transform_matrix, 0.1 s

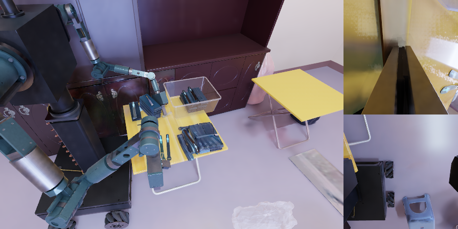R 426 -414 295, 0 -1 -100, 2 -100 1, 80. L 523 212 19, 25 -59 -77, 38 -67 63, 0. Camera 439 -738 920, 10 71 -69, 99 -14 0
right matrix: 1.000 0.022 -0.004 0.426 0.022 -1.000 -0.005 -0.414 -0.004 0.005 -1.000 0.295; gripper: 0.080
left matrix: 0.893 0.376 0.248 0.523 0.448 -0.675 -0.587 0.212 -0.053 0.635 -0.771 0.019; gripper: 0.000

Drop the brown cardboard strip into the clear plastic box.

right matrix: 1.000 0.023 -0.003 0.426 0.023 -1.000 -0.006 -0.414 -0.003 0.006 -1.000 0.295
left matrix: 0.893 0.372 0.252 0.523 0.447 -0.673 -0.590 0.211 -0.050 0.640 -0.767 0.017
